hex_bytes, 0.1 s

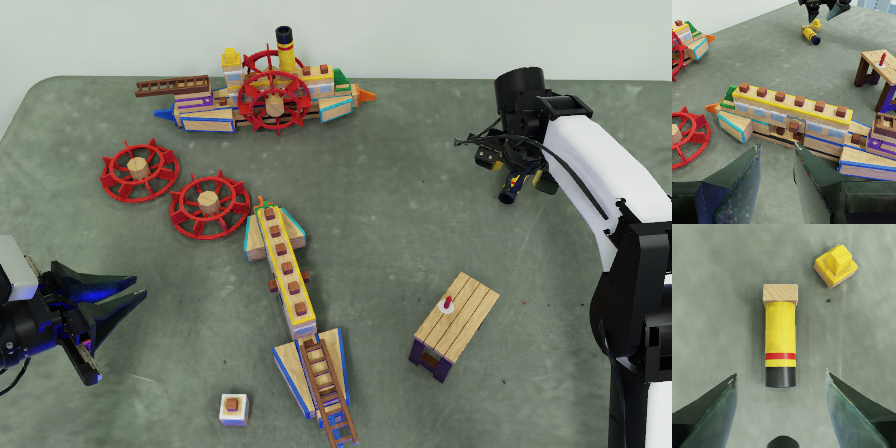R 293 625 555, 26 85 45, 86 0 -51, 53. L -219 501 271, 70 40 59, 65 0 -76, 20. Camera 708, 0 81 58, 100 0 0

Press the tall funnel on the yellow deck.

7F97FF886800800800645800800800800800800C82
